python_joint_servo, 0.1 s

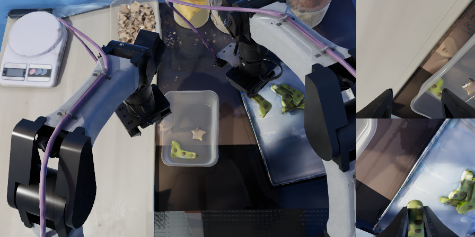R joints 15 124 101 -74 2 -21, 376 -158 98, -11 -6 -99, 59 -81 -1, 14. L joints -25 119 91 -67 0 -51, 337 88 91, -6 2 -100, 42 -90 -5, 47. Camera -1 8 860, 41 1 -91, -14 -99 -8
right.servo_j([0.258, 2.159, 1.765, -1.297, 0.037, -0.368])
right.gripper.move(0.014)
left.servo_j([-0.445, 2.069, 1.593, -1.165, 0.004, -0.888])
left.gripper.move(0.047)

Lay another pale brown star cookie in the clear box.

right.servo_j([0.327, 2.086, 1.692, -1.249, 0.008, -0.382])
right.gripper.move(0.012)
left.servo_j([-0.348, 1.982, 1.527, -1.135, 0.002, -0.713])
